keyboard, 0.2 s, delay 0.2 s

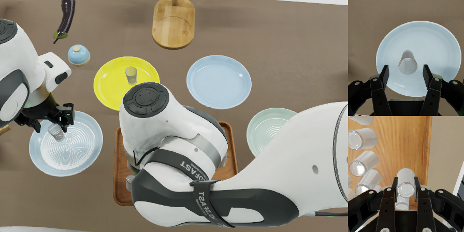R -38 791 267, -1 100 -2, 3 -2 -100, 27. L -280 780 396, -1 100 0, 100 1 2, 62. Camera 850, 2 87 49, 100 -2 0

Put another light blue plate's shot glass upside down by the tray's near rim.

R> a1 x27
